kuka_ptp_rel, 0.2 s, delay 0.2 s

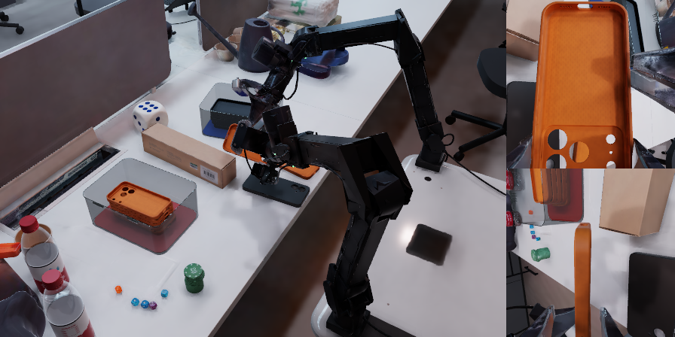R joints 27 113 101 -45 -34 38, 393 13 176, 11 71 -69, 4 -70 -71, 34. L joints -34 80 50 -5 6 -53, 332 53 150, 58 -56 -59, 2 -71 70, 74. Camera -120 866 853, 40 -66 -63, -85 -52 0

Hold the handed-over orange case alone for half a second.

R: PTP_REL {A1 0.36, A2 0.33, A3 -0.22, A4 0.87, A5 0.21, A6 0.38}
R: GRIP(33.8)
L: GRIP(61.9)
